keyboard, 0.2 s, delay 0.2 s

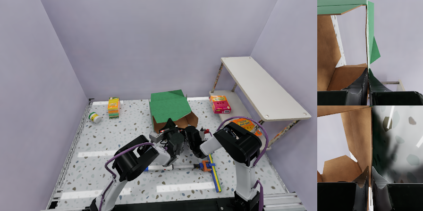R 128 786 529, -13 44 89, 7 90 -44, 3. L 59 663 508, -36 -1 93, 1 -100 0, 3. Camera 812, 0 73 69, 100 0 0

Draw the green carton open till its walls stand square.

R> x3 L> x3
